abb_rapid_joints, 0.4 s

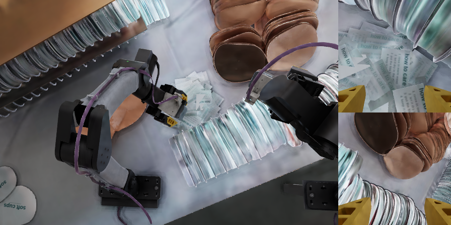R joints 52 74 74 -60 29 -24, 249 -120 254, 66 6 -75, 71 -38 59, 49. L joints -12 104 59 -57 40 110, 231 155 56, -29 -59 -75, -89 45 -2, 56. Camera 39 21 932, 21 18 -96, 4 -98 -18
T_ROB_R: MoveAbsJ [52.3,73.8,74.4,-59.9,29.4,-24.3], vmax, fine, tool0;
T_ROB_R: g_MoveTo 48.8;
T_ROB_L: MoveAbsJ [-11.9,103.8,59.1,-57.4,39.7,109.8], vmax, fine, tool0;
T_ROB_L: g_MoveTo 55.8;

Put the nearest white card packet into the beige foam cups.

T_ROB_R: g_MoveTo 49.5;
T_ROB_L: MoveAbsJ [-18.3,108.2,57.4,-50.3,38.6,108.4], vmax, fine, tool0;
T_ROB_L: g_MoveTo 55.0;
